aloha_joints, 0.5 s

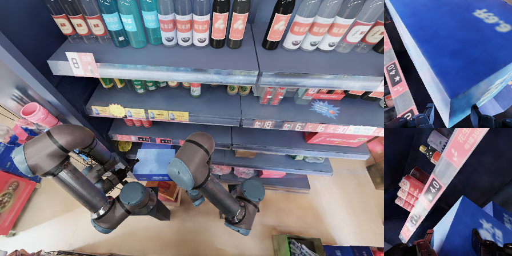R joints 148 -47 141 -89 115 60, 244 133 -380, 83 55 -7, 25 -48 -84, 55. L joints 133 -54 138 -23 155 174, 262 397 -379, 77 -52 -37, -5 53 -85, 54. Camera -196 -11 729, 55 1 -83, -2 -100 -2
[2.323, -0.936, 2.408, -0.393, 2.702, 3.043, 0.62, 2.590, -0.826, 2.461, -1.559, 2.011, 1.045, 0.63]

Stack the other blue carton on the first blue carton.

[2.286, -0.962, 2.409, -0.449, 2.707, 2.951, 0.61, 2.553, -0.838, 2.453, -1.555, 1.966, 1.048, 0.61]
